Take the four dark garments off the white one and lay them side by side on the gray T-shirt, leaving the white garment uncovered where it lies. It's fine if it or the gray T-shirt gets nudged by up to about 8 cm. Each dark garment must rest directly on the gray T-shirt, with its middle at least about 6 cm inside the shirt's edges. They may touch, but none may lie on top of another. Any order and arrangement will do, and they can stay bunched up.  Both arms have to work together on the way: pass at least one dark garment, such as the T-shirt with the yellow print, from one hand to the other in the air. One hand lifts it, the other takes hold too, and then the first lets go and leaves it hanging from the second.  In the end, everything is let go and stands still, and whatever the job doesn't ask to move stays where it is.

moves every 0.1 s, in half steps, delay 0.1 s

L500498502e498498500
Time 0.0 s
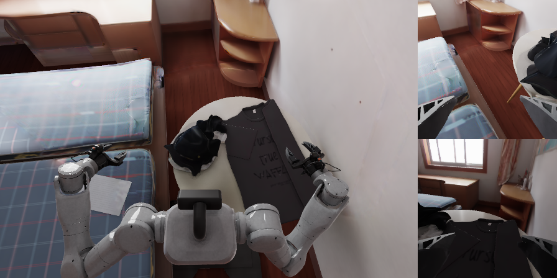C563 R597742365467526591594497535079e576761252 L394747365533559574592497462079e387737245

L506490509502502501500e493494504
L512478518505504503500e488486509
L520468526507506504500e481480515
L528460532509506504500e476474520
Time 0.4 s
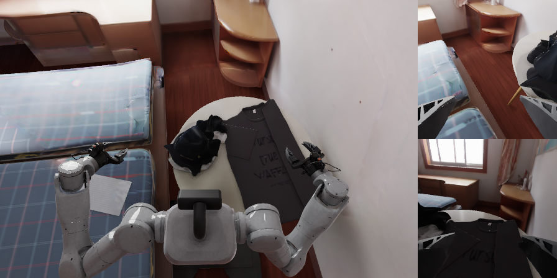C563 R597742365467526591594497535079e576761252 L395744368533558575592499460079e385735246

L538452538511508504500e473466525
L547448542511510504500e468460530
L556444547511510504500e467454536
L565442549513510501500e466450541
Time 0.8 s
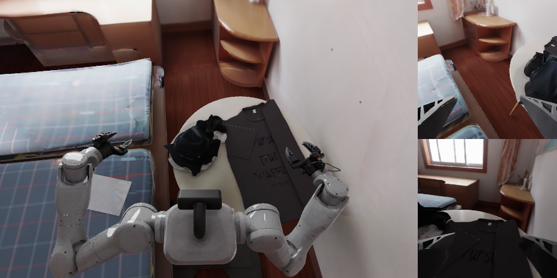C563 R597742365467526591594497535079e576761252 L403734376536552577590504456079e380728252

L574442546511510502500e470446546
L582448545508510500500e471442552
L592450542505510497500e474438557
L597460537501508496500e479436560
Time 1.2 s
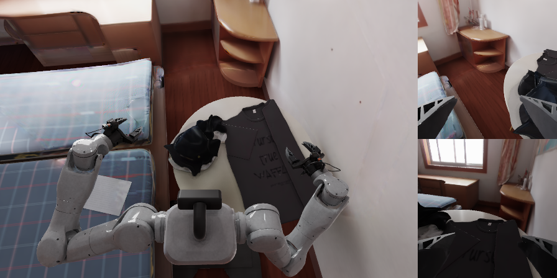C563 R597742365467526591594497535079e576761252 L418722386541546579587506451079e374717261

L600470532499506496500e484434563
L602484525495504495500e491434566
L603496517491504496500e498434570
L601508509487502499500e504438571
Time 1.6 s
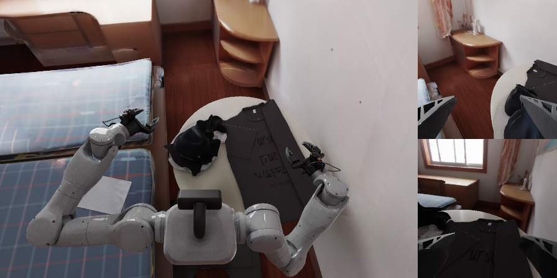C563 R597742365467526591594497535079e576761252 L438716393545545577586501449079e371703275

L597522502482500500500e511438573
L591532493480498503500e517438572
L581542487479496505500e522442569
L573552477475496508500e526448568
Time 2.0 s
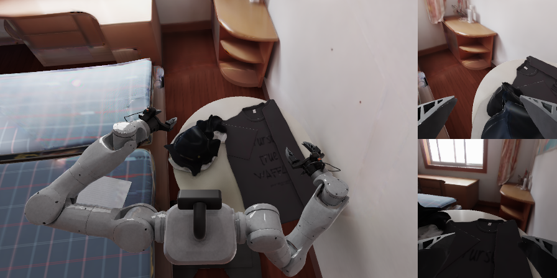C563 R597742365467526591594497535079e576761252 L456720393544554572587494451079e373691289

L563562469474494510500e531452565
L553564463475494514500e532456560
L543566457475494516500e535462555
L532562453475494516500e534466550
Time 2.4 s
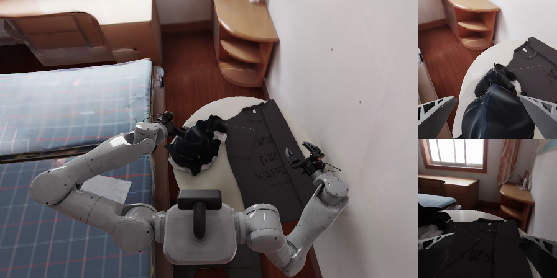C563 R597742365467526591594497535079e576761252 L468732387535570562590492458079e379682301

L524556451477496518500e535472543
L516550455481496517500e531476538
L511544458483496514500e528482532
L506536464487498513500e524486525
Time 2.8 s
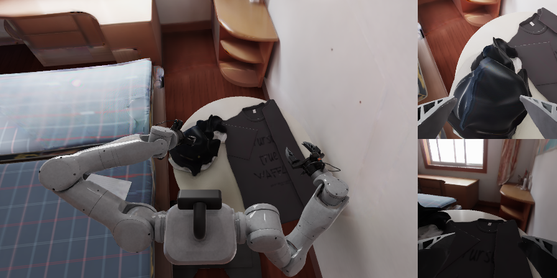C563 R597742365467526591594497535079e576761252 L471743378524582552593497463079e386676310

L502526475490498511500e519490518
L502516483493500506500e511494512
L501506494e505498505
L500502498
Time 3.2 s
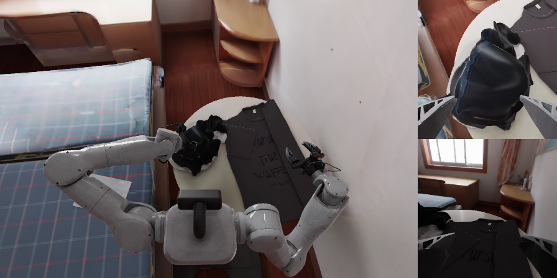C563 R597742365467526591594497535079e576761252 L472747373518586547593500464079e389674313

hold
hold
hold
L505510505500500500464
L509518514500500500464
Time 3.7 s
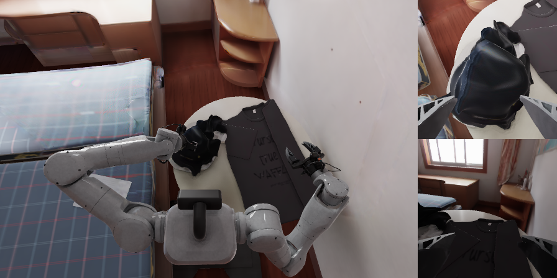C563 R597742365467526591594497535079e576761252 L472748374518587547593500464072e389674313

L512524518500500500477
L510524518500500500495
L507516511
L507516511
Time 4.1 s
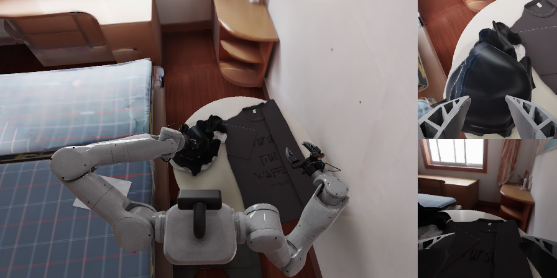C563 R597742365467526591594497535079e576761252 L474751377518586547593500463043e392675317

L509520514
L510526516
L510526516
L510524516
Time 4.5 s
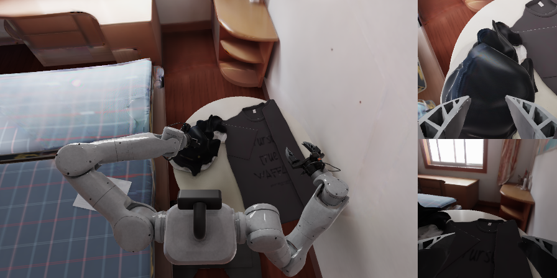C563 R597742365467526591594497535079e576761252 L476755380518586547593500463043e394675320

L509518512
L506522507
L503528503
L500524500
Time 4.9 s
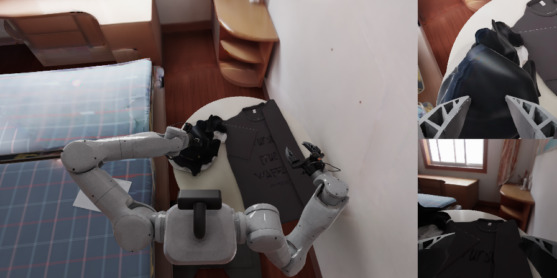C563 R597742365467526591594497535079e576761252 L477759382518586547593500464043e396677323

L500516500
L500514502
L502510500500500500460
L501506498498500500460
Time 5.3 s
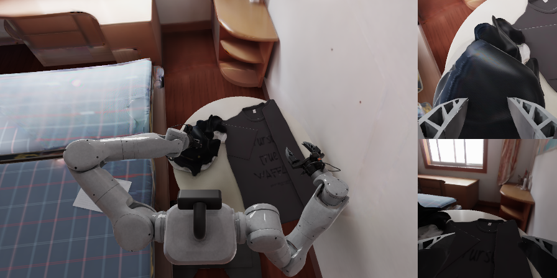C563 R597742365467526591594497535079e576761252 L478762382518586547593500463036e396678324

L500504498498500500471
L500504498498500500483
L499504496500500500483
L499504496500500500483
L499498496
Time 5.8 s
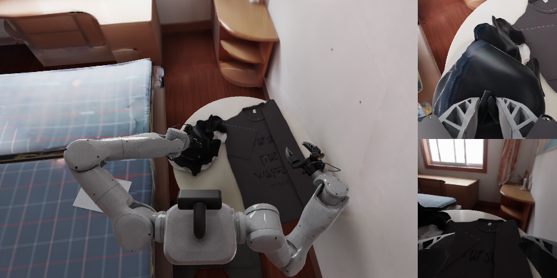C563 R597742365467526591594497535079e576761252 L478762382518586547593500464017e397678324

L500492498
L500480498
L500468500
L499462504
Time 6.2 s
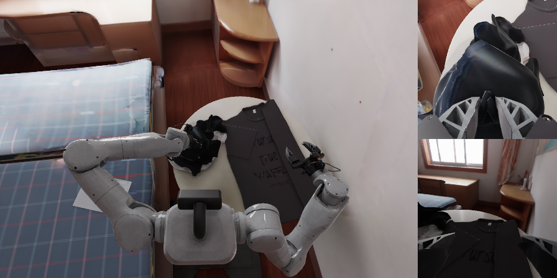C563 R597742365467526591594497535079e576761252 L477761381518587546593500464015e397677324

L501470504502500500487
L501470506502500500487
L501466506502500500487
L500460508
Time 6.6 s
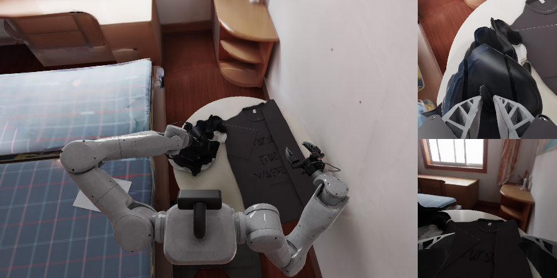C563 R597742365467526591594497535079e576761252 L477756381518588545593500463013e396675322

L500458508
L500458510
L500464510
L500464508
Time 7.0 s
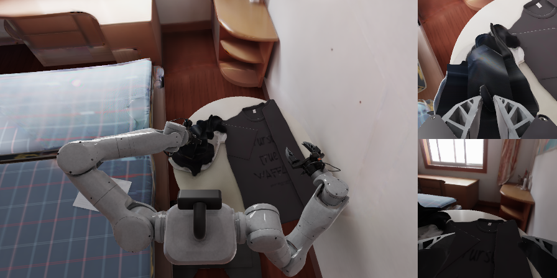C563 R597742365467526591594497535079e576761252 L478750381518588545593500463013e396673321

L499462506
L500458508
L500458508
L500458508
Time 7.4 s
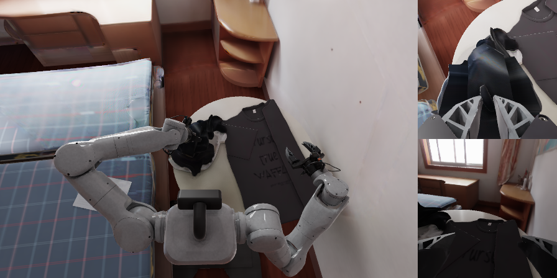C563 R597742365467526591594497535079e576761252 L477745381518588545593500463013e396671319

L500464508
L500464508
L499462506
L500458508
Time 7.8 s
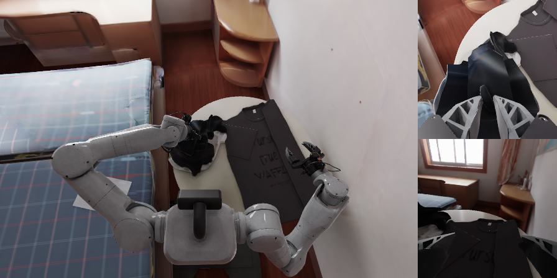C563 R597742365467526591594497535079e576761252 L477740381518588545593500463013e396669318

L500458508
L500460508
L501466506
L501478506
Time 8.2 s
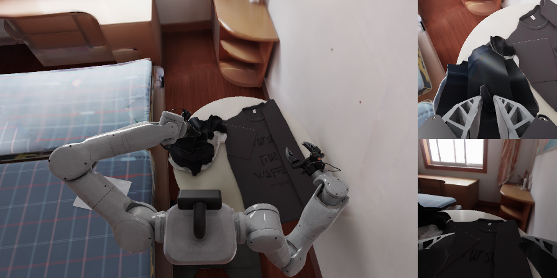C563 R597742365467526591594497535079e576761252 L477734381518588545593500463013e396667316

L501486506
L501490506
L501490504
L501490504
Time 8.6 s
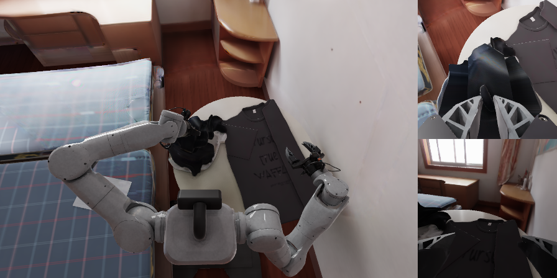C563 R597742365467526591594497535079e576761252 L477733381518587545593500463013e396666316

L501490504
L501494504
L500496502
hold
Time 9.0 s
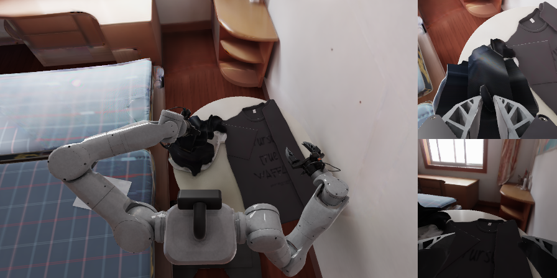C563 R597742365467526591594497535079e576761252 L477732382518587546593500463013e396666316

hold
L505498503e502500501
L514496509503504497490e505498503
L530494516507512494490e508498506
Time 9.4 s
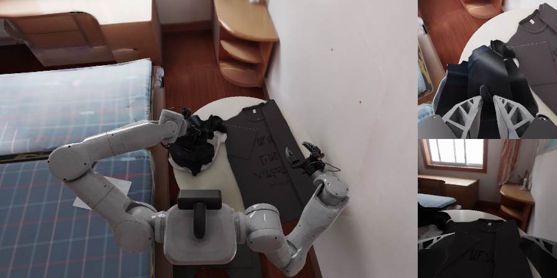C563 R597742365467526591594497535079e576761252 L478731382519586547593500463013e396666316

L543496519509518494490e511500512
L556494520508522492490e516500517
L568492519508528492490e521500520
L574490518510532491490e524500523
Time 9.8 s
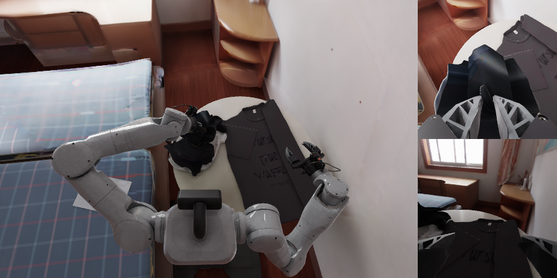C563 R597742365467526591594497535079e576761252 L488729387530582549587498450013e399666318

L578494509508536492490e526500523
L578500500507540494490e528502524
L578504492506542499490e531502526
L574510483504544501490e533504527
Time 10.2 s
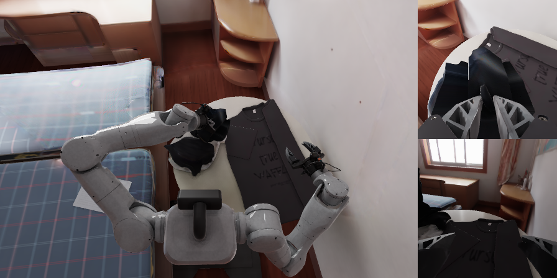C563 R597742365467526591594497535079e576761252 L502727388545577546572499431013e403665322

L568514474502544501490e533504525
L554522469499542504490e532506523
L545528465498542509490e533508525
L537532463496540511490e532508523
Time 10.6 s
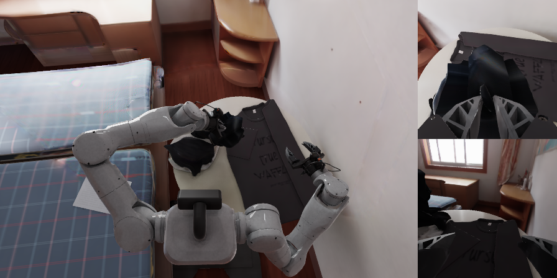C563 R597742365467526591594497535079e576761252 L517730382557577529542503409013e411666328

L528534461494536512490e532508521
L516534463495532514490e529508518
L509532467495528514490e526508516
L504528472493524512490e522508513
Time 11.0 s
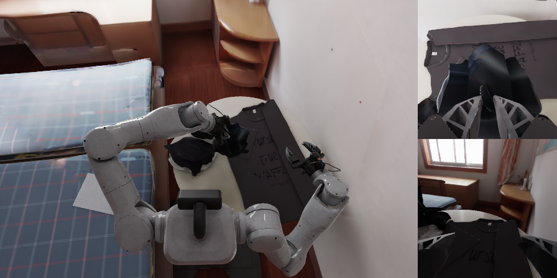C563 R597742365467526591594497535079e576761252 L522736375555583512517503402013e416667332

L501524477494518510490e519508512
L500518484496512507490e512506509
L499512488497508505490e510504506
L499506496e505502503
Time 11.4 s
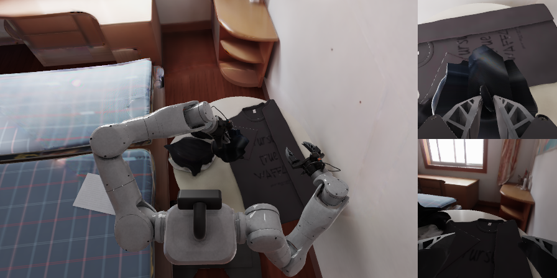C563 R597742365467526591594497535079e576761252 L522740371550586504505501400013e420668333

L500504498
L500504498
L500504498
L500504498
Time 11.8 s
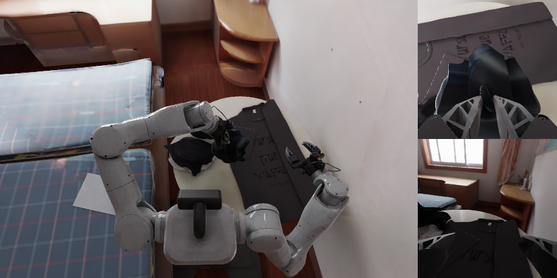C563 R597742365467526591594497535079e576761252 L522740371550587503504501400013e420668334

hold
hold
hold
hold
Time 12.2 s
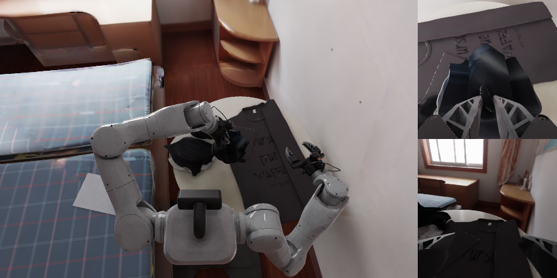C563 R597742365467526591594497535079e576761252 L522740370550587503504501400012e420669334

hold
hold
hold
hold
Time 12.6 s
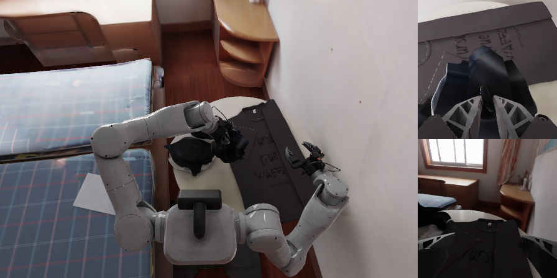C563 R597742365467526591594497535079e576761252 L522741370550587503504501400012e420669334

hold
hold
hold
hold
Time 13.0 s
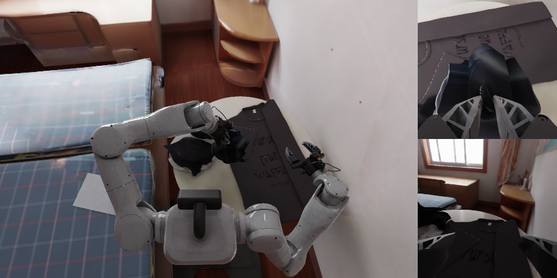C563 R597742365467526591594497535079e576761252 L522741370550587503504501400012e420669334

hold
hold
hold
hold
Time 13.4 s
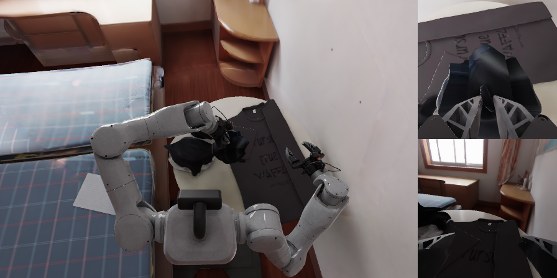C563 R597742365467526591594497535079e576761252 L522741370550587503504501400012e420669334

hold
hold
hold
hold
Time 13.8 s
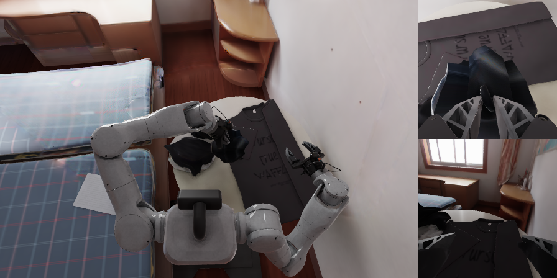C563 R597742365467526591594497535079e576761252 L522741370550587503504501400012e420669334

hold
hold
hold
hold
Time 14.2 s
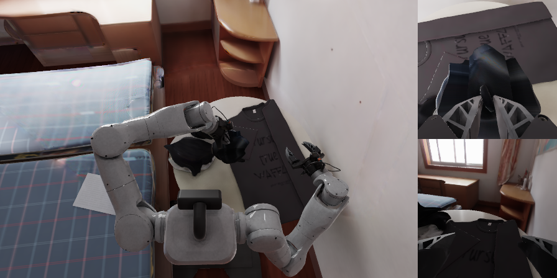C563 R597742365467526591594497535079e576761252 L522741370550587503504501400012e420669334

hold
hold
hold
hold
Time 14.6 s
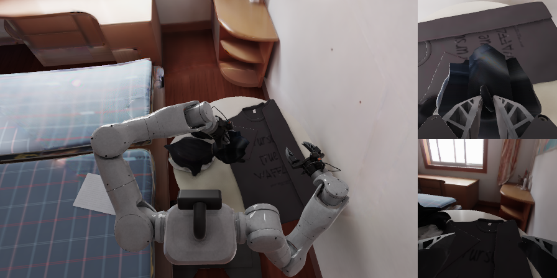C563 R597742365467526591594497535079e576761252 L522741370550587503504501400012e420669334

hold
hold
hold
R498500500500498498500e504498499
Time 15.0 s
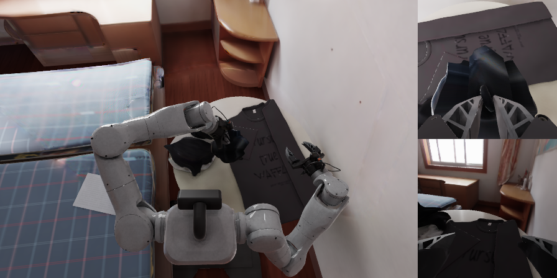C563 R597742365467526591594497535079e576760252 L522741370550587503504501400012e420669334

R494496501499492496500e518490496
R487494505500486492500e536476494
R479494507499478488500e551462490
R471496509496472484500e566448493
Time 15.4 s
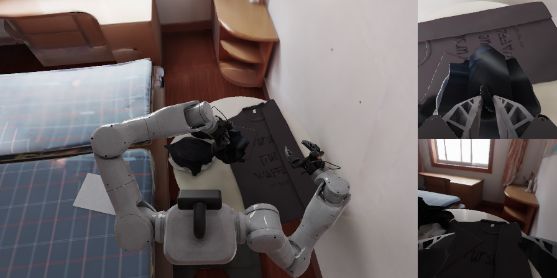C563 R595741366462527588591493542079e581757251 L522741370550587503504501400012e420669334

R465496508494466483500e577434496
R457500508494460481500e583422503
R452504507492458481500e583410512
R446510506488456484500e581398522
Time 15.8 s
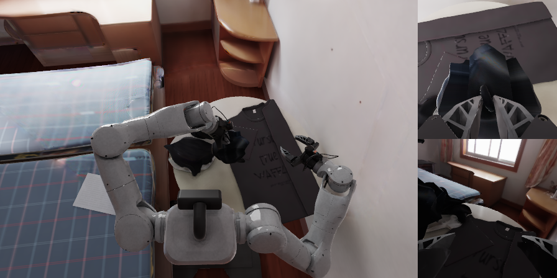C563 R588739368447533578579485560079e593746251 L522741370550587503504501400012e420669334

R443514503487454487500e576390536
R441520501485454487500e565386549
R439524502485454487500e554386563
R437528502483456490500e542390574
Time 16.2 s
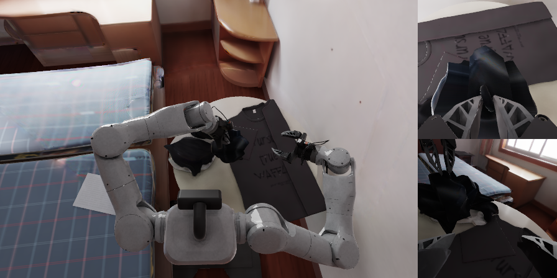C563 R575740369427544552550483585079e609722259 L522741370550587503504501400012e420669334

R439532502482460492500e528396584
R441534501484462493500e515406589
R443534501485466495500e503418592
R445534501485470495500e492432590
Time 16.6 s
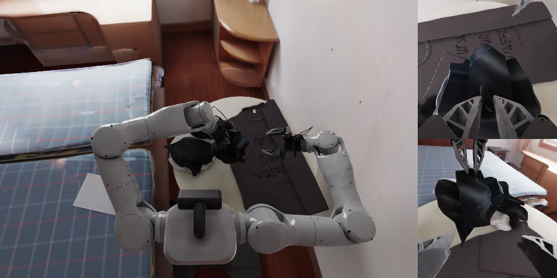C563 R562744370417550525524490597079e614703275 L522741370550587503504501400012e420669334

R449532502487472497500e485442586
R457528502489476498500e481454576
R464526502491482498500e482468562
R473522498493488497500e485478542
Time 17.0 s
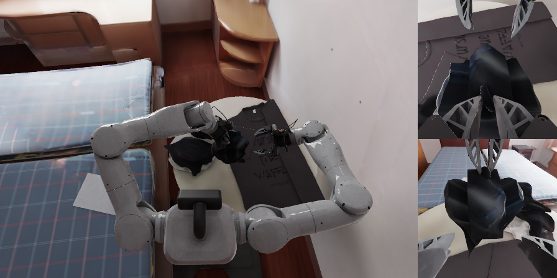C563 R552749370415552506505498600079e612692291 L522741370550587503504501400012e420669334

R483514498496492499500e489488525
R494508499e496496511
hold
hold
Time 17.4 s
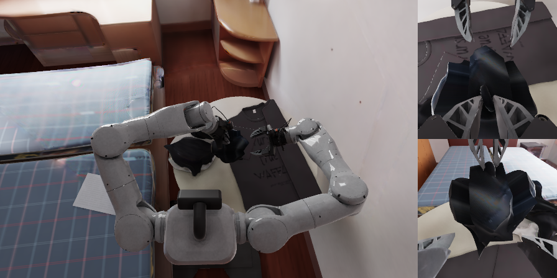C563 R549751370415553501501500600079e610690296 L522741370550587503504501400012e420669334

hold
hold
hold
hold
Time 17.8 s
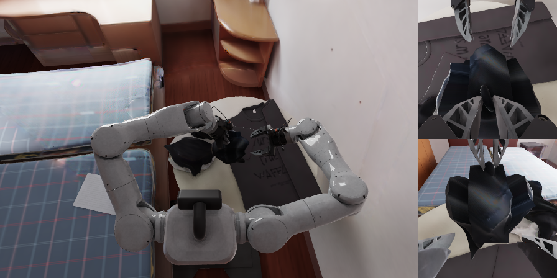C563 R549751370415553500501500600079e610690296 L522741370550587503504501400012e420669334

hold
hold
hold
R490498500
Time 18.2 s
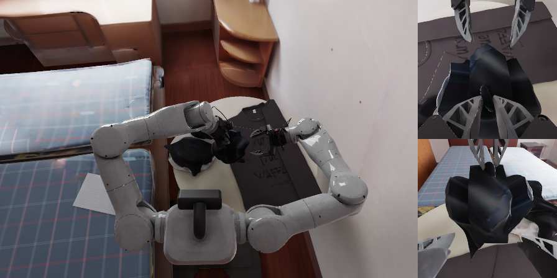C563 R549751370415553500501500600079e610690296 L522741370550587503504501400012e420669334

R478496501
R470496503
R474494502
R476496502
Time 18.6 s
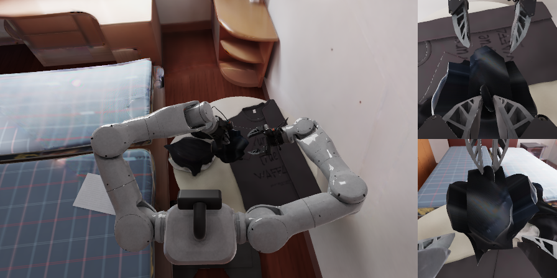C563 R545751370415553500501500600079e609689297 L522741370550587503504501400012e420669334

R475498500
R475498500
R477500499
R480498501
